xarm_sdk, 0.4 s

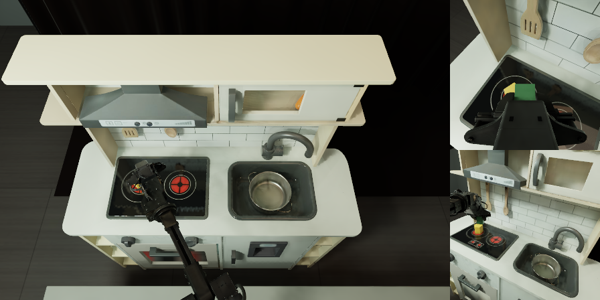R 375 195 100, 58 30 -76, 46 -89 0, 26. Camera 0 0 837, 51 -2 -86, -3 -100 0
arm.set_servo_cartesian([375.5, 194.8, 99.6, -179.8, -40.6, 27.5])
arm.set_gripper_position(437)

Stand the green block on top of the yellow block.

arm.set_servo_cartesian([380.9, 215.6, 92.3, -179.8, -39.4, 28.1])
arm.set_gripper_position(314)
